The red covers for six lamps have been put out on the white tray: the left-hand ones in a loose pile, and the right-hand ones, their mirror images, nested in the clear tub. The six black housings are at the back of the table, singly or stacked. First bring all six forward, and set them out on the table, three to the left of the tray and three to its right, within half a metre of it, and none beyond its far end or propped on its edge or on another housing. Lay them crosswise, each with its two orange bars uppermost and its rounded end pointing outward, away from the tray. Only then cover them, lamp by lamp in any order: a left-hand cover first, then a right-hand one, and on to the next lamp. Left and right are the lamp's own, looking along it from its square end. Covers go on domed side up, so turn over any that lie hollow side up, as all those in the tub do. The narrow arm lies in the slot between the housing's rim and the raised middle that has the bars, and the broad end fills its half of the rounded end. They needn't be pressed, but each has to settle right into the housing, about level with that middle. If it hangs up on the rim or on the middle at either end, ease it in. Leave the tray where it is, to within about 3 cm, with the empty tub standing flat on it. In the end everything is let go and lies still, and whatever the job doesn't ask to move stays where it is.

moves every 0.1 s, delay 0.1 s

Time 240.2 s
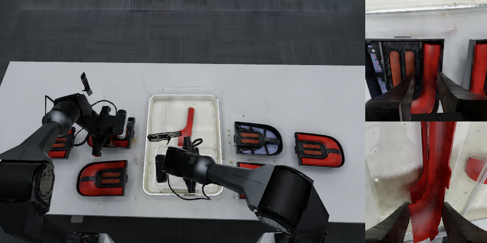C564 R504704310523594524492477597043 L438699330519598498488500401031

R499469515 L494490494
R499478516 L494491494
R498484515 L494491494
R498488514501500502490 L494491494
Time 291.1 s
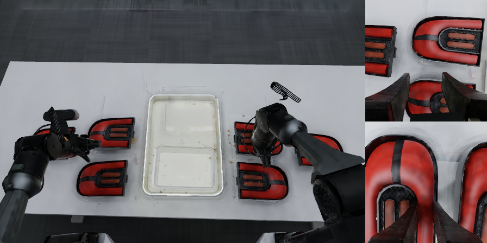C564 R557703320509600500502500400019 L420681317500593537600499502043

R500500500500500500514
R500500500500500500513
R500500500500500500510
hold
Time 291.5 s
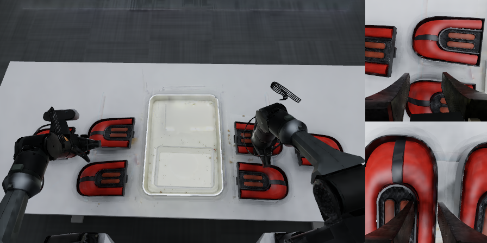C564 R557703320509600500502500400031 L420681317500593537600499502043

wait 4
R499494500
R499489500
R499483500
R498476501
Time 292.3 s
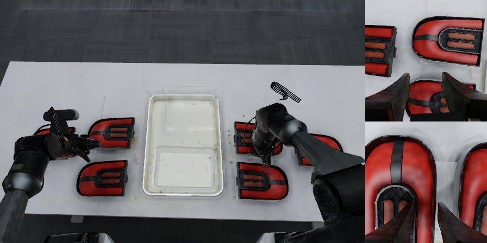C564 R557702320510600499502499400031 L420681317500593537600499502043

R498479502
R498486502
R498491502
R498493502
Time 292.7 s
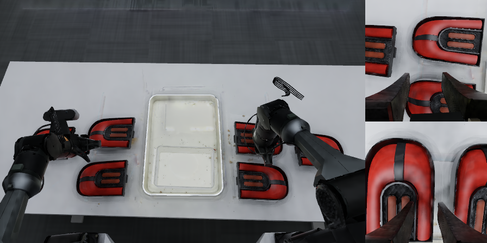C564 R557698320510599499502499400031 L420681317500593537600499502043

R498493502
R498493502
R498494502
R499496501
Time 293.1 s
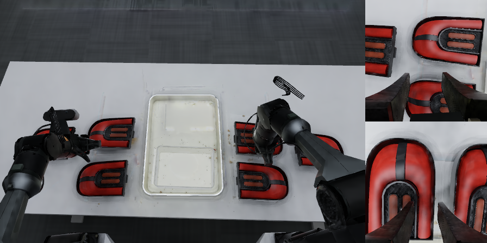C564 R557697320510599500502499400031 L420681317500593537600499502043

R499498500
hold
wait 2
R503498500501494501500
R506495500501488502500
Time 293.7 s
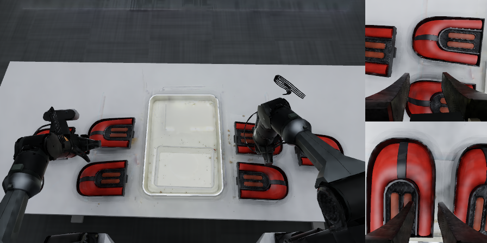C564 R557696320510600500503500400031 L420681317500593537600499502043

R509494500502482502500
R513495499503479502500
R514495498504477502500
R514495498504476501500
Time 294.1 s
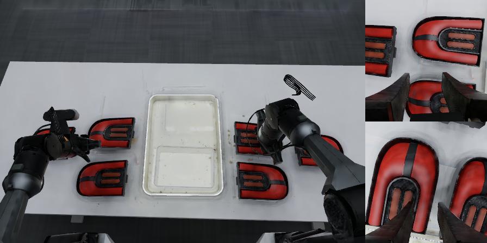C564 R559693320507600504523502403031 L420681317500593537600499502043

R513495499505476500500
R513496498505477500500
R514496498506477499500
R514495498506477499500
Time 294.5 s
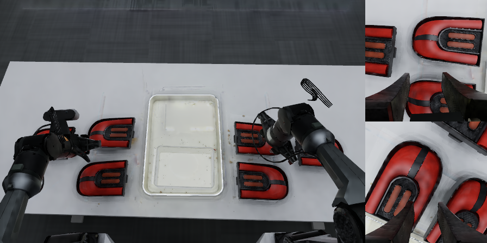C564 R563690320503599510548507413031 L420681317500593537600499502043

R513495499506476498500
R513495499506476497500
R513495499506477496500
R513495499507477496500
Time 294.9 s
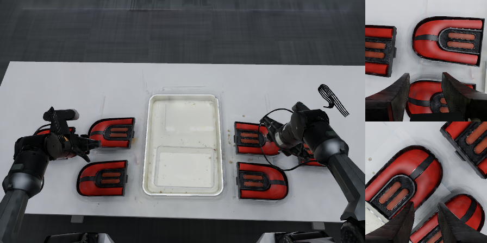C564 R567688320501599517570511430031 L420681317500593537600499502043

R513495499507477495500
R513495499507477495500
R512495499507478494500
R512495499507478493500
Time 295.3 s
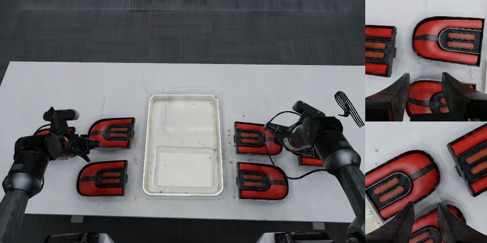C564 R570685320500597524587512452031 L420681317500593537600499502043

R512495499507478492500
R512495499507479492500
R513495499508479491500
R513495499508479490500
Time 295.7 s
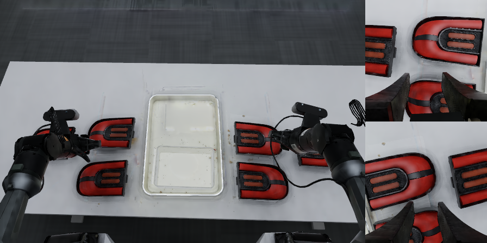C564 R573682319501595531597507476031 L420681317500593537600499502043

R509497500506486493500
R505500501503493496500
R503502502
R503502502
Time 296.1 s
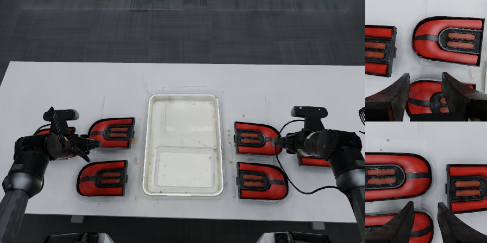C564 R575680319502593536600501493031 L420681317500593537600499502043

R503502502
R503502502
R502502501
R501502500
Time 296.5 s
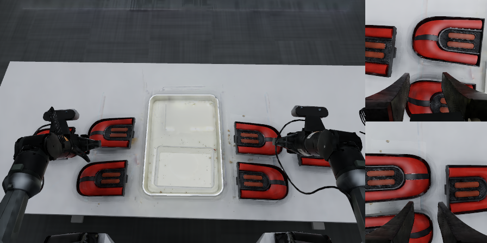C564 R576680319502593537600501492031 L420681317500593537600499502043

hold
hold
hold
hold
